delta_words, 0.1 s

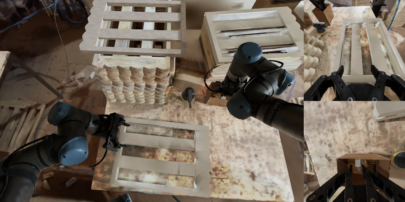R 346 761 370, 12 99 -3, -97 12 21, 34. L -126 746 166, 58 81 -6, -11 0 -99, 87. Camera 829, -2 91 41, 100 2 0

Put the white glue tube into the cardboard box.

R left 1 up 19 away 1 tipaway 0 open 1
